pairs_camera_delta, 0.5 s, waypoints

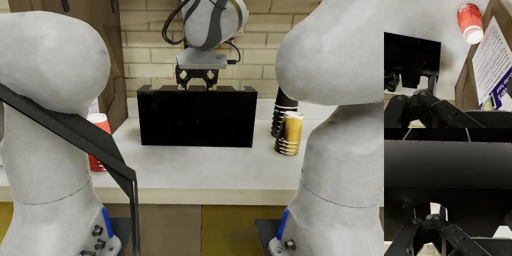R 16 -128 804, 0 71 70, -100 -1 1, 72. L -208 -240 469, -7 70 71, -99 5 -15, 88. Camera 354, 1 -94 -35

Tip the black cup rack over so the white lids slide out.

R: position x=+0 y=+1 z=+0 rotation rx=-0.5 ry=+0.0 rz=+0.0 grip=-44 | L: position x=+0 y=+0 z=+0 rotation rx=-0.1 ry=+0.0 rz=+0.0 grip=-1
